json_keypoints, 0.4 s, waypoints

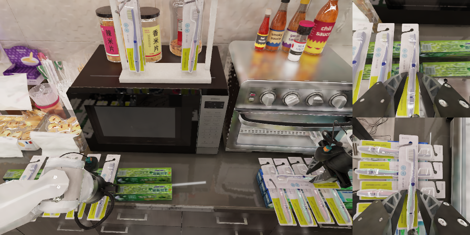R 495 -450 85, 8 27 -96, 99 5 9, 21. L 418 210 58, 45 0 -89, 4 -100 2, 20. Camera 82 -42 696, 74 5 -68, 6 -100 0
{"right": {"points": [485.7, -482.3, 200.0, 474.7, -450.6, 83.0, 515.0, -448.6, 86.7]}, "left": {"points": [364.7, 209.2, 165.6, 419.1, 189.3, 58.5, 417.5, 229.7, 57.8]}}

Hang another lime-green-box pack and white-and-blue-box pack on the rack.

{"right": {"points": [476.8, -480.7, 227.0, 483.2, -447.5, 111.4, 502.9, -446.2, 114.6]}, "left": {"points": [362.4, 210.8, 187.5, 417.8, 199.6, 81.2, 417.5, 219.6, 80.8]}}
